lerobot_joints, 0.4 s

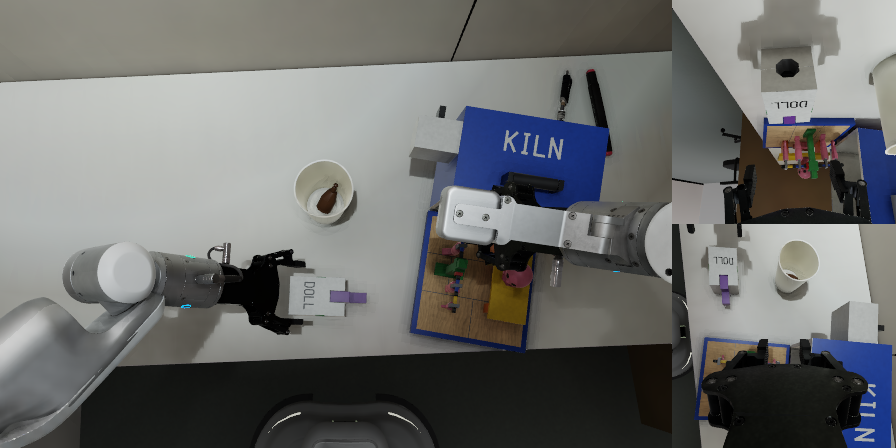R joints 98 41 -93 -73 32 29 62, 560 -143 286, 23 42 -88, 97 -8 22, 30. L joints -97 30 125 -68 114 0 48, 491 77 145, -1 -64 -76, 100 -2 0, 70. Camera 444 10 866, 19 1 -98, 1 -100 -1
{"right_j1.pos": 98.3, "right_j2.pos": 41.5, "right_j3.pos": -92.6, "right_j4.pos": -73.2, "right_j5.pos": 31.7, "right_j6.pos": 28.8, "right_j7.pos": 62.1, "right_grip.pos": 42, "left_j1.pos": -96.7, "left_j2.pos": 29.5, "left_j3.pos": 125.3, "left_j4.pos": -67.9, "left_j5.pos": 113.5, "left_j6.pos": 0.1, "left_j7.pos": 47.6, "left_grip.pos": 99}

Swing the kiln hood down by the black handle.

{"right_j1.pos": 94.7, "right_j2.pos": 47.0, "right_j3.pos": -91.6, "right_j4.pos": -65.0, "right_j5.pos": 30.6, "right_j6.pos": 14.9, "right_j7.pos": 58.0, "right_grip.pos": 42, "left_j1.pos": -96.7, "left_j2.pos": 29.5, "left_j3.pos": 125.2, "left_j4.pos": -67.9, "left_j5.pos": 113.5, "left_j6.pos": 0.1, "left_j7.pos": 47.7, "left_grip.pos": 100}
